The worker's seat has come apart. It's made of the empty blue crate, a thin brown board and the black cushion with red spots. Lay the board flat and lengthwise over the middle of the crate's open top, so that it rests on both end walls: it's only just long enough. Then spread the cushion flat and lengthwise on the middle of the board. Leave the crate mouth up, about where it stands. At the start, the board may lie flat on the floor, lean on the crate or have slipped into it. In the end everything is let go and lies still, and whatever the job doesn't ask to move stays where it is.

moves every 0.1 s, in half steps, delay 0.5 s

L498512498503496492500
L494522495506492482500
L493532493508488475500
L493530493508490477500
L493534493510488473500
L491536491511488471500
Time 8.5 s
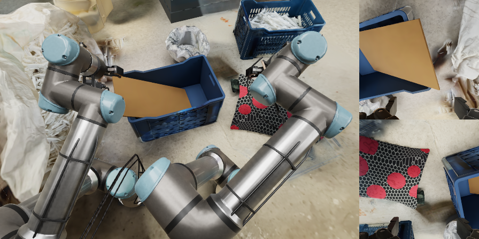C561 R583651381502588547400500504087 L432651384502587550400502501088

L491540491513486469500
L491534491511488471500
L491536491511488471500
L491538491511486469500
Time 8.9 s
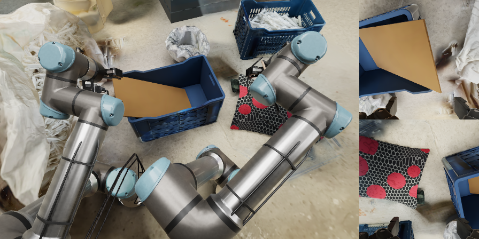C561 R583651381502588547400500504087 L431654383507585552401510498088

L491540491511486469500
L491536491511488471500
L491536491511488471500
L491538491511486469500
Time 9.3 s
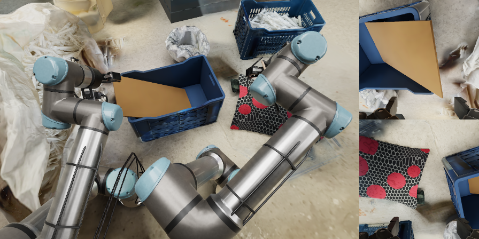C561 R583651381502588547400500504087 L430658382515581556403522494088

L489540491513486467500
L491536491511486471500
L491538491511486471500
L491538491511486471500
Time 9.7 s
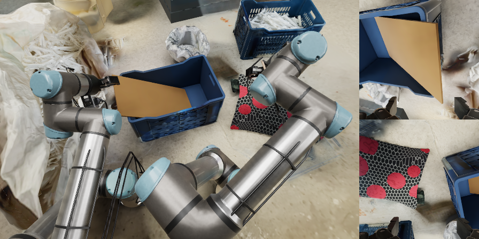C561 R583651381502588547400500504087 L429663381521577561407534490088

L491540491511486469500
L491536493510488473500
L491536493510488473500
L491534493508490475500
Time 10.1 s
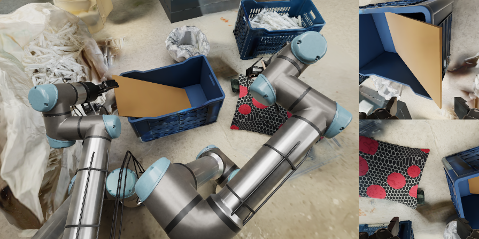C561 R583651381502588547400500504087 L428667380527570566413547487088

L491532493508490475500
L491530493508490477500
L493528493508490479500
L495524493506492482500
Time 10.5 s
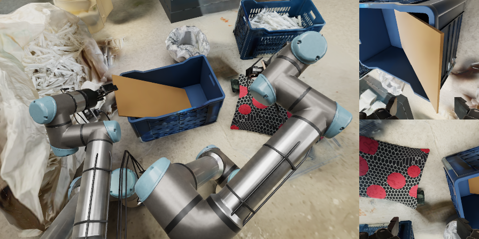C561 R583651381502588547400500504087 L427672379532564570420557484088

L494522495506492482500
L494520495505494484500
L494518495505494486500
L494516495505494486500
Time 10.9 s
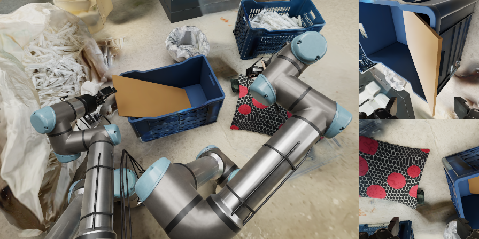C561 R583651381502588547400500504087 L426676378535558574427566483088

L496516496503494488500
L496514498503496488500
L496514498503496490500
L496512498503496490500
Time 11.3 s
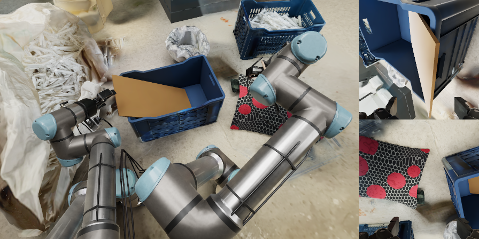C561 R583651381502588547400500504087 L425678378537553576432572483088

L496510498503496492500
L496510498503496492500
L498510498503496492500
L498508498503498494500
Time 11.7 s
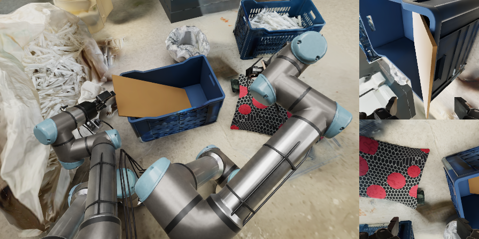C561 R583651381502588547400500504087 L425680377538550578436575483088

L498508498503498494500
L498508498501498494500
L496508500501498494500
L496508500501496494500
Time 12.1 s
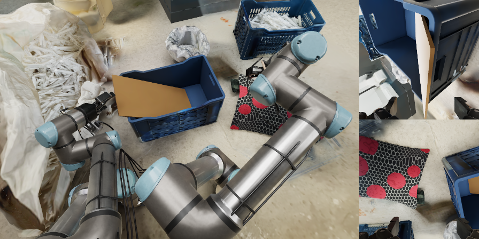C561 R583651381502588547400500504087 L425681377538548579439578483088

L496508500503496494500
L498508498503496494500
L498508498503498494500
L498506498
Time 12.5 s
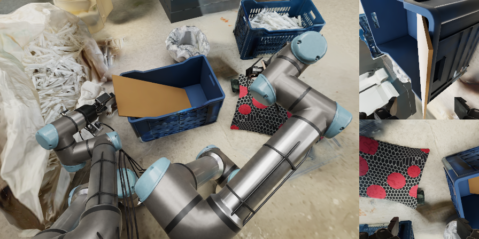C561 R583651381502588547400500504087 L424682377539546580441579483088

L498506500
hold
hold
hold
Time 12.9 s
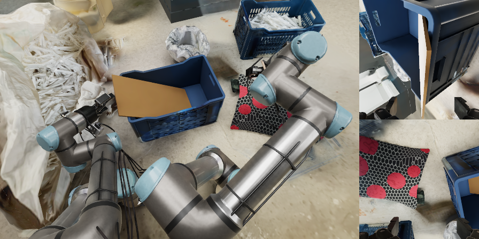C561 R583651381502588547400500504087 L424683377538544581444581483088

hold
hold
hold
hold
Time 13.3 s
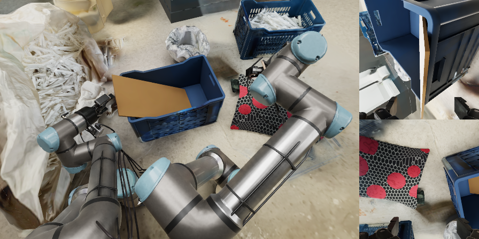C561 R583651381502588547400500504087 L424684377539543581445582483088

L503502506500500500485
L507504513500500500485
L510508521500500500471
L512510525500500500471
L514512527500500500465
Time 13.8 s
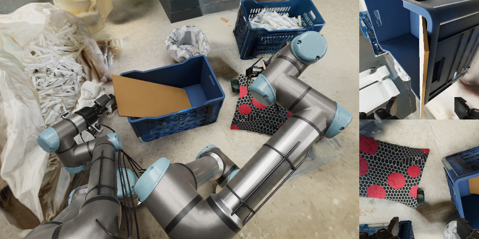C561 R583651381502588547400500504087 L424684377539543581445582483088

L513512529500500500470
L513512529500500500472
L514512527500500500476
L512510523500500500487
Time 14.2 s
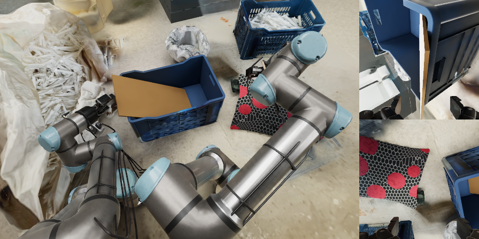C561 R583651381502588547400500504087 L424684378539543581445582483075

L510508521500500500491
L510508519
L510508519
L509506515
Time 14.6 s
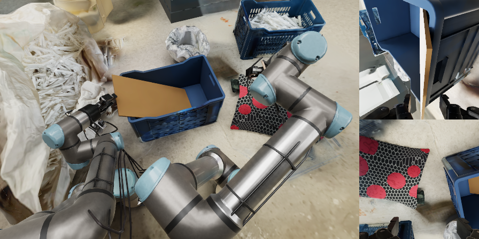C561 R583651381502588547400500504087 L426686381539543581445582483045

L507506513
L507506513
L507506513
L507506513
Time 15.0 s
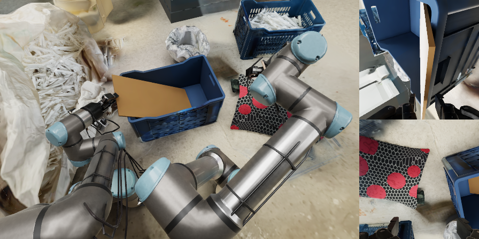C561 R583651381502588547400500504087 L427687384539543581445582483035

L507506511
L505506510
L505504508
L505504508
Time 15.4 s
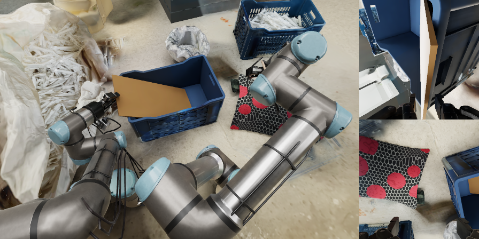C561 R583651381502588547400500504087 L428688386539543581445582483034

L505504508
L505504508
L505504508
L503504508
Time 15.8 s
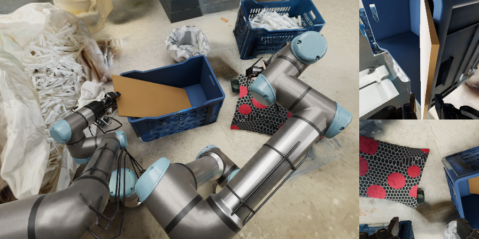C561 R583651381502588547400500504087 L428688387539543581445582483034

L503504506
L503504506
L505502507
L505502507
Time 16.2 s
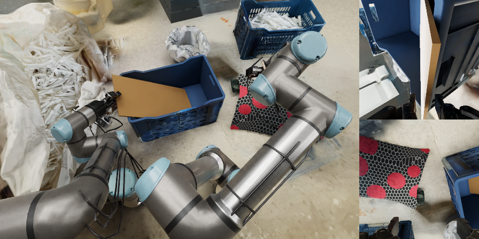C561 R583651381502588547400500504087 L429689388539543581445582483034

L505502507
L503502506500500500467
L502502504500500500467
L502502502500500500467
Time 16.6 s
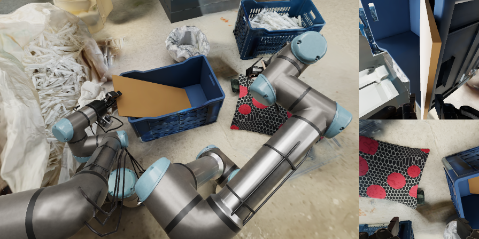C561 R583651381502588547400500504087 L429690389539543581445582483034

hold
L502500502500502500478
L502500500500502500493
L502500500500502500493
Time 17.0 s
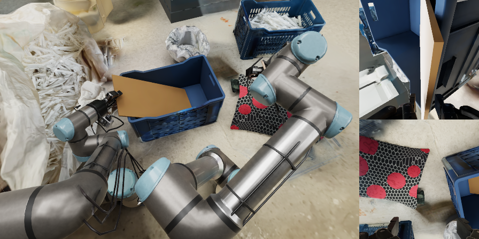C561 R583651381502588547400500504087 L430690389539543581445582483034

L500498500502500500493
hold
hold
hold
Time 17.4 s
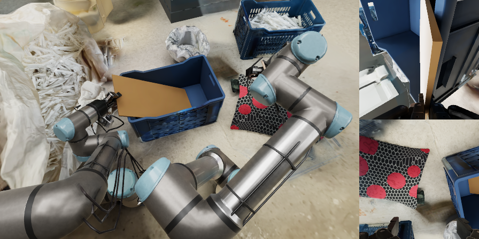C561 R583651381502588547400500504087 L430690389539543581446582482008

hold
hold
hold
hold
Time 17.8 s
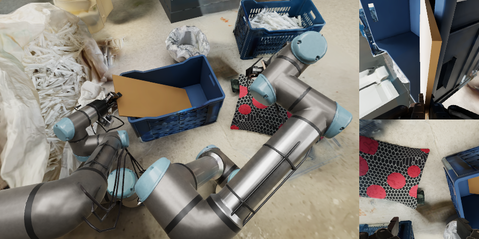C561 R583651381502588547400500504087 L430690390539543581445582483008

hold
R488502499502496498500 L504494500
R476506496506494497500 L506488503
R466508495509490493500 L508482503498502502493
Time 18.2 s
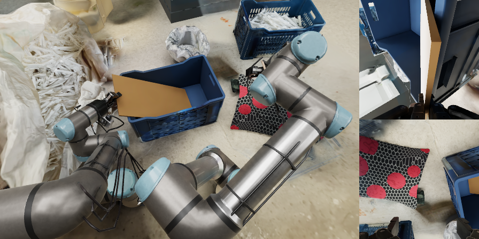C561 R583651381502588547400500504087 L430690390539542582445582483008

R458510494511488491500 L510476503
R454510494511486491500 L510474503
R452510494511486491500 L510472503
R456510494511486491500 L510474503
R456510494511486491500 L510474503
R456510494511486491500 L510472505
R455510492511486491500 L510472505502500502493
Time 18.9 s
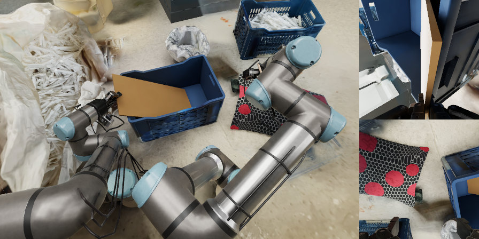C561 R580652380503587550400502501087 L430689390539543581445582482008

R453510492513486491500 L510470505
R453510492513486491500 L510470503
R453510492513486491500 L510470503
R456510494511486491500 L508472503
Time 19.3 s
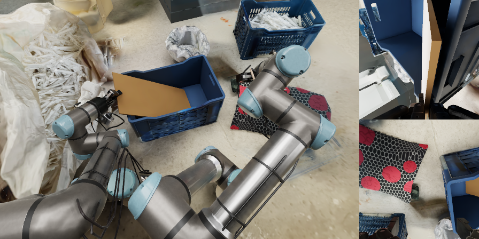C561 R574653379503584554400506495087 L431686390539544581445581482008

R456510494511486491500 L508472503
R454510494511486491500 L510472503500500502493
R454510494511486491500 L510472503
R452510494511486491500 L510472503
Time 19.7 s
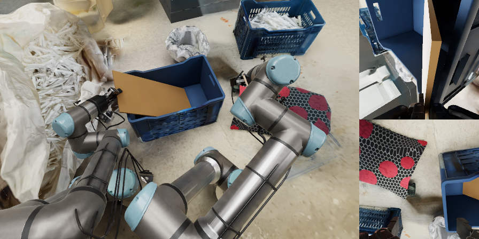C561 R569654379502581558401510490087 L432683390538544581444581483008

R452510494513486491500 L510470503
R453510492513486491500 L510470503
R455510492511486491500 L510472503
R455510492511486491500 L510472503
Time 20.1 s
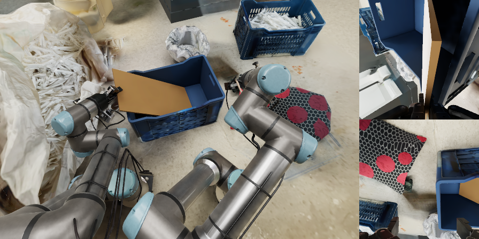C561 R563655378502579562402514485087 L433680390538544581444581482008

R454510494511486491500 L510472503500502502493
R454510494511486491500 L510472503
R452510494513486491500 L510470503
R453510492513486491500 L510470503
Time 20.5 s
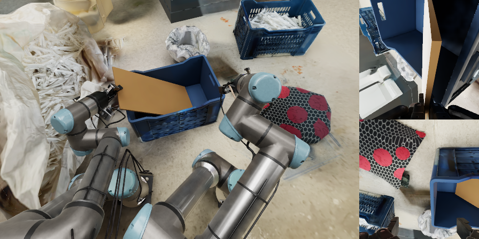C561 R558656377501575566404519480087 L434677391538545581443580482008

R453510492513486489500 L510470503
R457510492511488491500 L510472503
R457510492511488491500 L510472503502500502493
R457510492511488491500 L510472503
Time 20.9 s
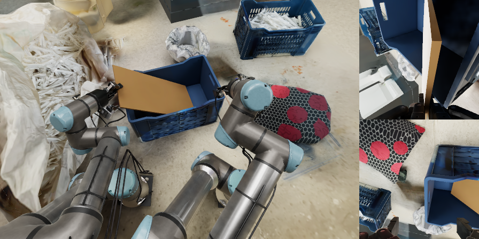C561 R552658376500572569406523475087 L435675391538545581443580482008

R455510492511486491500 L510470503
R453510492511486491500 L510470503
R453510492513486491500 L510470503
R451510492513486491500 L510470503
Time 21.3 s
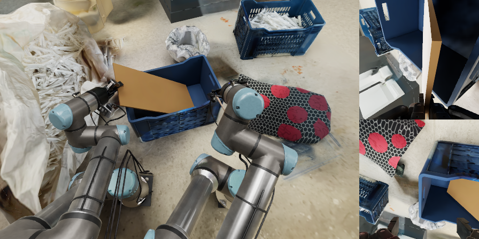C561 R547659375499569573408528471087 L436672391538545581443580482008

R454510494511486491500 L510472503
R454510494511486491500 L510472503500500502493
R454510494511486491500 L510472503
R454512494511486491500 L510470503
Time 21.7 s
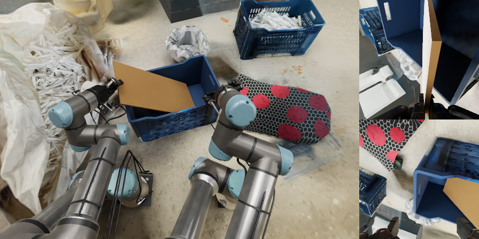C561 R541660375497566575411533468087 L437669391537545581442579482008

R455512492511486491500 L510470503
R453512492511486491500 L512470503
R453512492513486491500 L512470503
R456510494511488493500 L510472503
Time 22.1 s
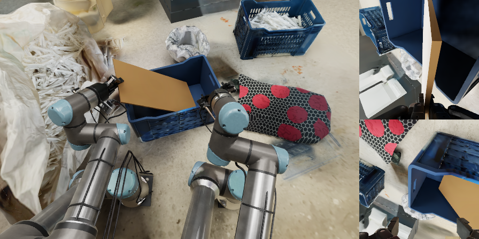C561 R535661374495562578415538464087 L438666392537546581442579482008

R456510494511488493500 L510472503
R454510494511488491500 L510472503500500502493
R454510494511486491500 L510470501
R453512492511486491500 L510470501
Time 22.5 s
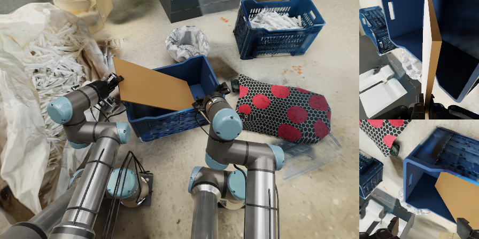C561 R530662373492559581419543461087 L439663392536546581441579482008

R453512492511486491500 L510470501
R453512492513486491500 L510470503
R455510492511488491500 L510472503
R455510492511488491500 L510470503
